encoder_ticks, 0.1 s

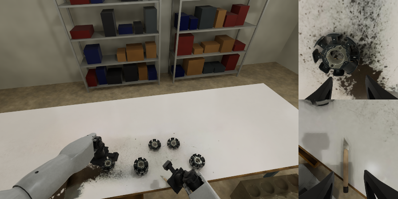R joints 4 -10 22 90 22 -46 34, 485 -39 57, 37 35 -86, 71 -71 1, 42. L joints 35 45 -59 -70 -27 12 66, 578 351 77, 1 1 -100, -99 14 -1, 45. Torso joints -65. Base. Camera 157 55 912, 76 2 -65, 0 -100 -3
2093,1934,2300,3075,2303,1523,2436,42,2442,2559,1382,1256,1737,2181,2800,45,-65,0,0,2048

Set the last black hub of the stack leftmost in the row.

2099,1947,2282,3075,2331,1529,2456,41,2430,2543,1386,1272,1728,2173,2795,47,-65,0,0,2048
